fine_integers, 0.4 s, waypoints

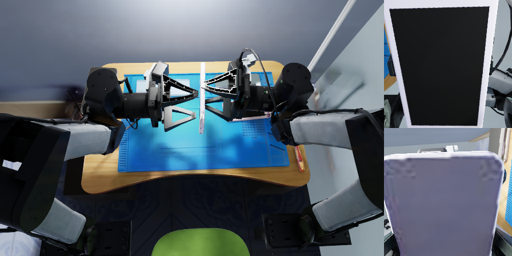R 293 -25 170, 12 99 -2, -4 -1 -100, 78. L 265 13 175, -2 -100 -1, 3 -1 100, 98. Camera -10 40 723, 37 -5 -93, -4 -100 3
29257,-2480,17047,-15838,1221,-600,7832,26517,1318,17467,15794,76,-329,9820

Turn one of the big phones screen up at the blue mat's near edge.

29394,-2441,17378,-15788,1112,-709,3722,26363,-457,17544,15616,-110,-343,9820
